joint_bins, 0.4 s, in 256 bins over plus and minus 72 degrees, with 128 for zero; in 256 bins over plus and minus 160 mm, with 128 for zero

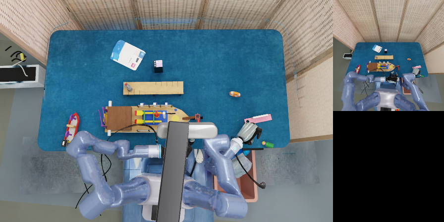R joints 75 -117 -37 -97 50 102 -37, 295 -440 61, -17 -50 -85, 95 -31 -1, 47, tips -35 77 133, -33 145 133, -28 83 92, -42 84 79, -72 98 93. L joints -55 -100 -6 -98 115 42 141, 266 -73 229, 93 -32 17, -25 -91 -32, 29, tips 17 81 124, 14 132 126, 15 85 84, 29 85 71, 58 99 87. Camera 167 9 1422, 17 1 -99, 6 -100 0

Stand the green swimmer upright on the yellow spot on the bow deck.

106 118 120 158 125 131 102 150 128 128 128 128 128 128 128 128 128 128 128 128 128 128 128 133 122 132 142 136 166 90 94 128 128 128 128 128 128 128 128 128 128 128 128 128 128 128
